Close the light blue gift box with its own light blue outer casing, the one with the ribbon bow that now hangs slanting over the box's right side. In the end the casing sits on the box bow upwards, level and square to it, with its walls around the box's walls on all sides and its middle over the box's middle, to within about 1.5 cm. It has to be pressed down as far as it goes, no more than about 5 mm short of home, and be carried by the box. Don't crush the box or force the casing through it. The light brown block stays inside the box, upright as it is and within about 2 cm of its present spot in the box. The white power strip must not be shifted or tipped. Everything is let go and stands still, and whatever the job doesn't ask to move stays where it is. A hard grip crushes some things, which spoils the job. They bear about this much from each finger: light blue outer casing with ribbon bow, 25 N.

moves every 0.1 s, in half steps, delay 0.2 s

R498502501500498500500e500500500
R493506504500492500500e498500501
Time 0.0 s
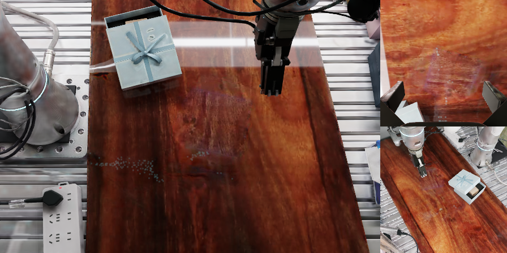C569 R535660342500600500497500600096e428510333

R484512509500484500500e496500502
R473520512501476502500e494500501
R463528515500468504500e494498501
R456532519500462504500e492498502
R449536523501456502500e489498501
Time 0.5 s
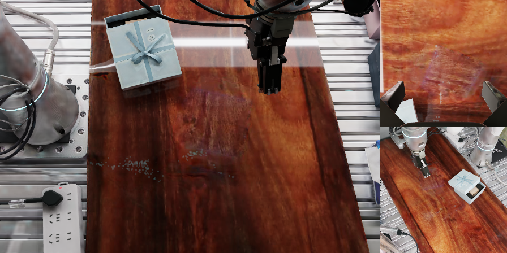C569 R532663344500600500481500598095e427510333

R441538521501452502500e485498501
R431544519500448504500e487498500
R427544517501446506500e489498501
R423544514501444506500e488498502
R423544512500442504500e485498501
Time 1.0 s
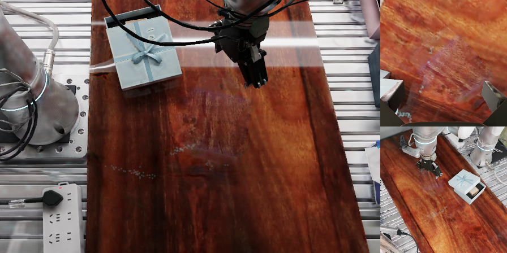C569 R520671350498600500440498580096e425510333

R420544507500442504500e486498499
R418544503500442504500e486498499
R420540502500442504500e487498500
R421538497501446506500e487498500
R425536492501450506500e488498499
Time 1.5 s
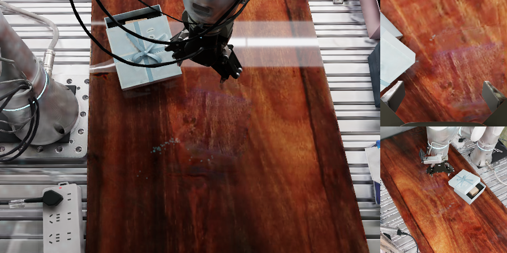C569 R504681353496600500407496535096e422509333

R433532489500452504500e487500498
R435528489502456504500e487500498
R441524488502460504500e487500498
R450520488499468503500e490500499
R459516492499474503500e493500499
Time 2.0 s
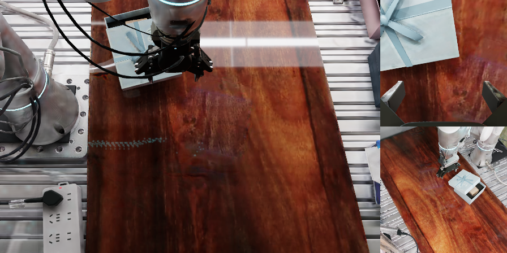C569 R488688352493600499401493490096e419509333

R469512494501480502500e495500498
R480508497501488502500e498500501
R488504499e501500502
R496502500
hold
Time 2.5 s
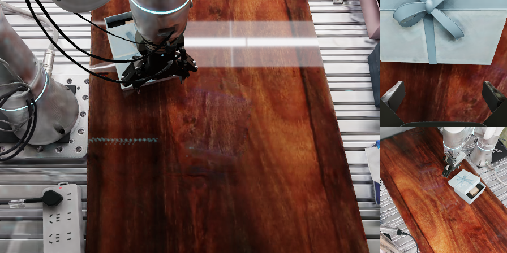C569 R481691350492600498404492472096e417509332

hold
hold
R499514498
R499524498
R492532498
R491534500
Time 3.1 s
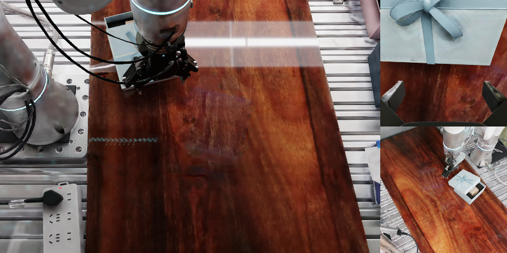C569 R482692350493600498405492471096e420509332

R488528504
R488528504
R493528504
R490530503e541538373
R489526506e526550341
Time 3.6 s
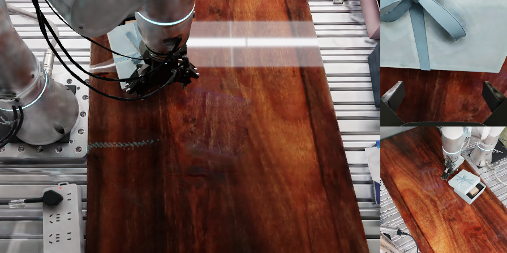C569 R482699350491600497405491471096e431512323

R489522513e520548364
R492514523506504499500e513534418
R491506521e512514475
R496498514
R497494511
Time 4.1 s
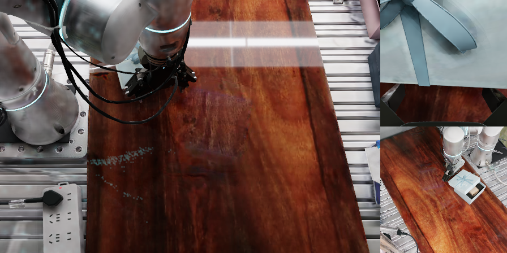C569 R481704351492600497404491472096e437520300

R495488512
R496482514
R498480517
R501478518
R502480517
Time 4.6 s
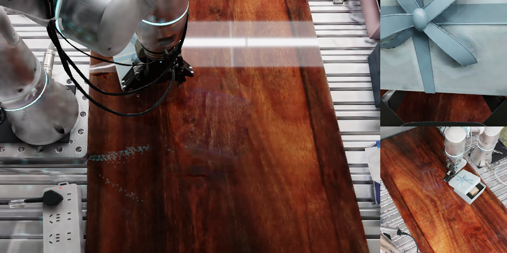C569 R479701354491600498404491472096e435520300

R503482519
R503484519
R502486517
R502490512
R502492512
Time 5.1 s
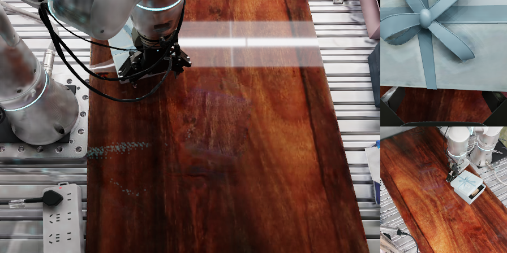C569 R478698358491600498405491472096e432518301

R501494511
R502492512
R501494511
R502494512e503504494
R501496511e505504493
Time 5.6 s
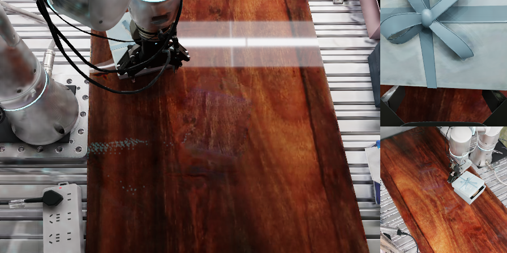C569 R477696361491600498405491472096e431518301

R501496511
R502498508
R500498509
R500498509
R499498507
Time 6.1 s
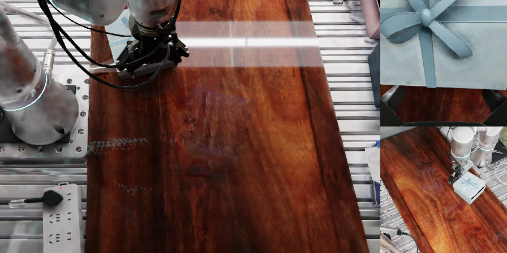C569 R477696363492600497405491472096e432518301

R501498506
R501498506
R500496509
R500496509
R502498508
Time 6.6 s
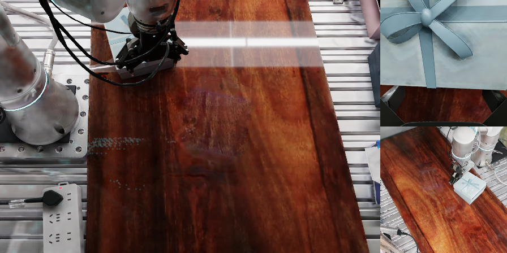C569 R476695364491600497405491472096e432518301

R502498508
R501498506
R501498506
R501498506
R502498504
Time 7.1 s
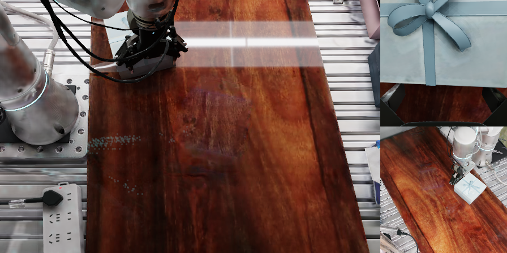C569 R476695366492600497405491472096e432519301

hold
Re505504493
Re505504493
hold
hold
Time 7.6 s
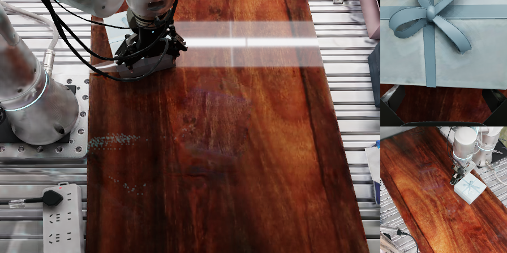C569 R476695366492600497405491471096e433519300

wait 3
R502498495
R504496486
R505488484
R505478484
R507480492
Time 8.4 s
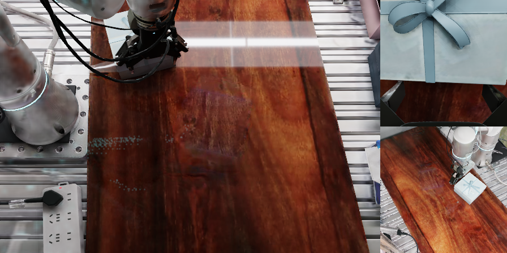C569 R476694365491600498405491471096e431519299

R508476498
R505472497
R508468498
R509466500
R505478502
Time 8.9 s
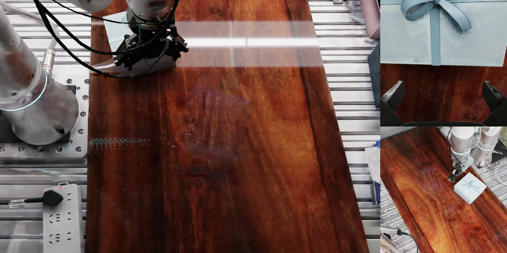C569 R476689362491600497405490472096e422518298

R506478503e473492512
R502474499e465492512
R507468496
R507474501
R505488504
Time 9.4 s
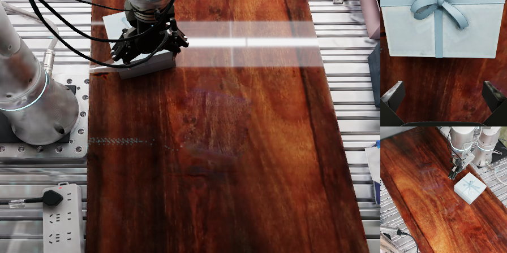C569 R477683361491600497405490472096e414517299

R502496504
hold
hold
hold
hold
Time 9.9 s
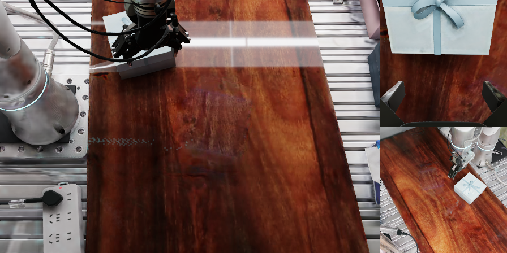C569 R477680361492600497405491472096e411517298

hold
hold
hold
hold
hold
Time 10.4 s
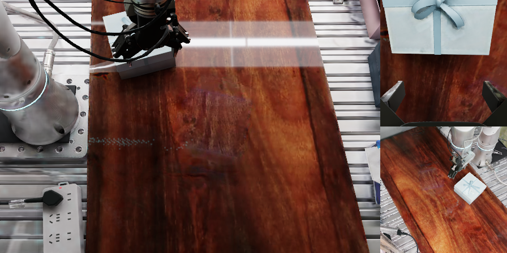C569 R477680362492600497405491472096e411517298

hold
hold
hold
hold
hold
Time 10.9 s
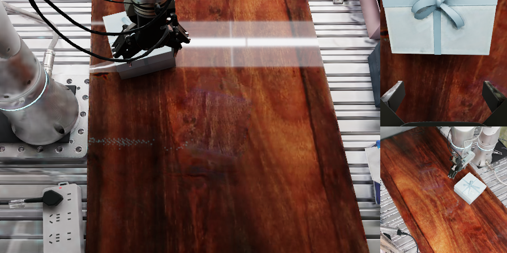C569 R477680362492600497405491472096e411517298

done
